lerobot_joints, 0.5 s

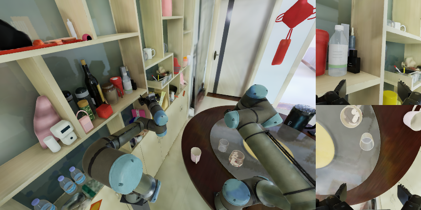R joints -71 -54 -113 -78 82 18, 374 -359 411, 45 1 -89, 0 100 1, 88. L joints -104 -73 -127 23 134 181, 434 252 554, 87 50 4, 50 -87 3, 88. Camera -357 -14 996, 81 19 -55, 17 -98 -9
{"right_j1.pos": -70.9, "right_j2.pos": -54.2, "right_j3.pos": -112.7, "right_j4.pos": -77.9, "right_j5.pos": 81.7, "right_j6.pos": 17.8, "right_grip.pos": 100, "left_j1.pos": -103.9, "left_j2.pos": -73.4, "left_j3.pos": -127.0, "left_j4.pos": 23.0, "left_j5.pos": 134.2, "left_j6.pos": 180.9, "left_grip.pos": 100}

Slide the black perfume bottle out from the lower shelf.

{"right_j1.pos": -70.9, "right_j2.pos": -54.2, "right_j3.pos": -112.7, "right_j4.pos": -77.9, "right_j5.pos": 81.7, "right_j6.pos": 17.8, "right_grip.pos": 100, "left_j1.pos": -100.6, "left_j2.pos": -75.9, "left_j3.pos": -124.5, "left_j4.pos": 23.5, "left_j5.pos": 133.5, "left_j6.pos": 181.5, "left_grip.pos": 40}
